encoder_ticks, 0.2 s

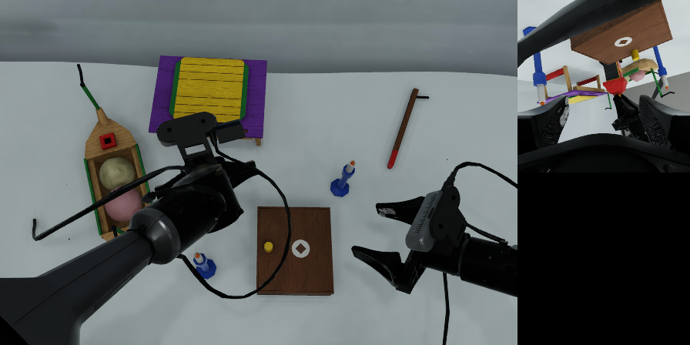R joints -6 104 -38 -88 -53 47, 326 -140 155, 33 79 -52, -85 49 19, 75. L joints -36 119 -76 39 41 -82, 412 115 127, 47 16 -87, -33 94 0, 13. Camera 163 18 791, 36 2 -93, 6 -100 0
1975,3227,1611,1050,1449,2579,75,1641,3403,1180,2486,2516,1118,13

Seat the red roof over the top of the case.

1975,3227,1611,1050,1449,2579,76,1643,3405,1182,2489,2513,1114,0
